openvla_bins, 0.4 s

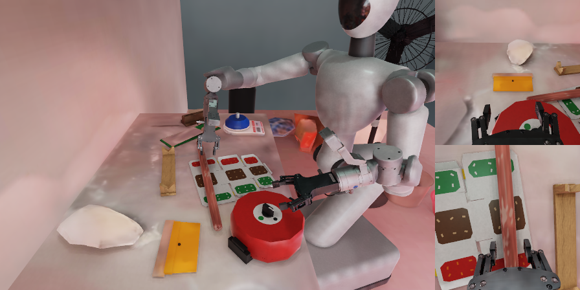R -38 24 1022, -6 99 14, -98 -3 -20, 44. L 160 124 645, -95 28 13, -4 -54 84, 70. Camera 646, -1 -86 -51

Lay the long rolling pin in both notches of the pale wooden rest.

129 131 126 132 125 127 158 128 128 128 128 128 128 255
